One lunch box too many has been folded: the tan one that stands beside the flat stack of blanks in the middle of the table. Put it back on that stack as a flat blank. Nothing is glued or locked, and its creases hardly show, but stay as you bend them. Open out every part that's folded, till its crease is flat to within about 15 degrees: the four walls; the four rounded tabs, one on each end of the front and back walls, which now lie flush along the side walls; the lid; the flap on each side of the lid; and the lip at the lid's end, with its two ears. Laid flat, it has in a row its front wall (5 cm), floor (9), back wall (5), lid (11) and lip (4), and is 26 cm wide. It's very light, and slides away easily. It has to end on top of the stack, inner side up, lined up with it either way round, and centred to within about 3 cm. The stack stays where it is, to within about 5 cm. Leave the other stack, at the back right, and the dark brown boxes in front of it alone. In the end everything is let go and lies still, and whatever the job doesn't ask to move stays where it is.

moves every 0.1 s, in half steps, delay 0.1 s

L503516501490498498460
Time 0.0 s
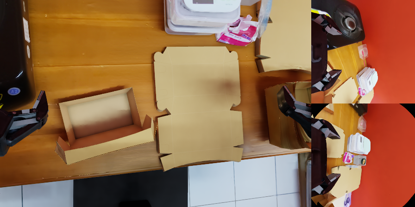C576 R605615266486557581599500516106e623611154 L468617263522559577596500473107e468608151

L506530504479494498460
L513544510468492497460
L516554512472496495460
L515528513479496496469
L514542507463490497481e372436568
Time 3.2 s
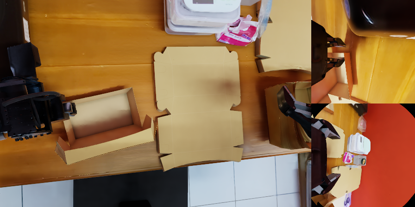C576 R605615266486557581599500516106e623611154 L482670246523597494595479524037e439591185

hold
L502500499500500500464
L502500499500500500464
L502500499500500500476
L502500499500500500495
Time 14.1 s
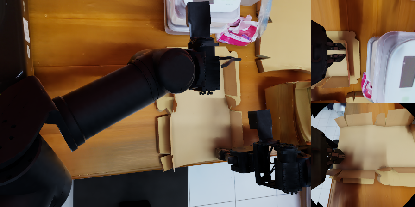C576 R589672216476597498597524508000e661592172 L561664280519596520598480504012e481590227

L506534557513500499500
L503530540
L504520520
L502490479493502499500
L494468448484502498500
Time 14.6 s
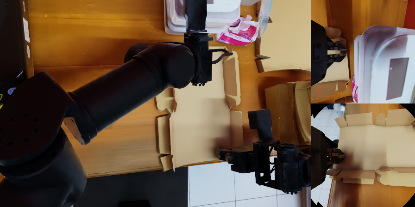C576 R589672216476597498597524508000e661592172 L560670288518595527598481502012e484589228

L470470457485500496500
L443482480489500496500
L439508492493500499500
L458522499
L481524497
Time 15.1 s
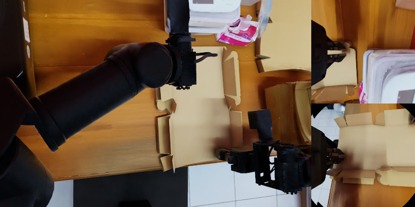C576 R589672216476597498597524508000e661592172 L550668282520596518598479503012e475589226

L492522497
L530494480495500498500
L558474463488500499500
L579470426482502495500
L578474409482500495500
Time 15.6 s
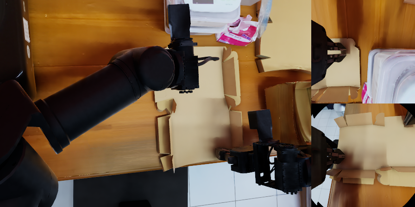C576 R589672216476597498597524508000e661592172 L556667275519598511598480506012e476592224

L552488391482500495500e504540459
L531494388484502494500e489540450
L477500423491500495500
L437502458
L435514487
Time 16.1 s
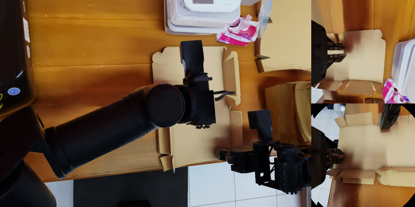C576 R589672216476597498597524508000e661592172 L556667253521598502598479507012e473598217

L458522495
L483522497
L494520501
L534492492
L566468486
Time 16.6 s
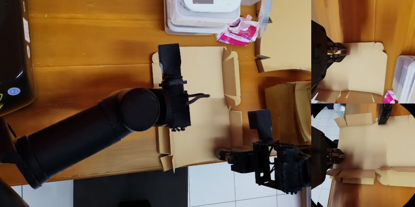C576 R589672216476597498597524508000e661592172 L551671253520598502598480508012e467598213

L570466445
L551476412
L529494382
L517498376
L507498379
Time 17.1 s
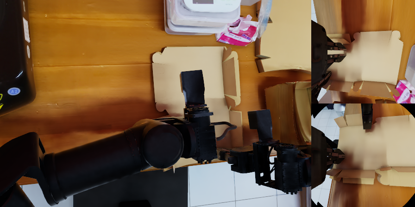C576 R589672216476597498597524508000e661592172 L561666233520598503598479508012e469603206

L503498383
L475502424
L451508463
L454518494
L474522501
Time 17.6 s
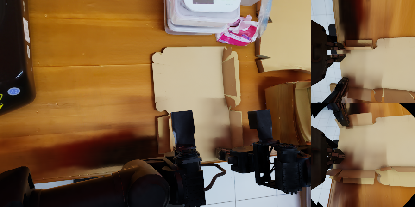C576 R589672216476597498597524508000e661592172 L554669217521598502597479507012e461604196

L491520500
L498518501
L502508499e502498510
L502506499e500496511
L502504499
